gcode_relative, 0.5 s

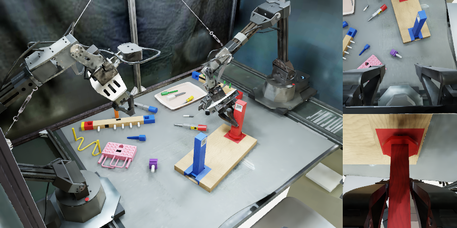R -67 -122 88, -69 -12 -71, 17 -98 -1, 24. L -9 297 311, -4 -49 -87, -100 8 0, 48. Camera -573 586 755, 63 -49 -60, -62 -79 0

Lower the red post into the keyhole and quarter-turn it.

T1 G91 G1 X-1.4 Y1.1 Z-6.6 A0.4 B0.1 C0.0 S0.0
T2 G91 G1 X0.0 Y0.6 Z0.0 A0.0 B0.0 C0.3 S48.5
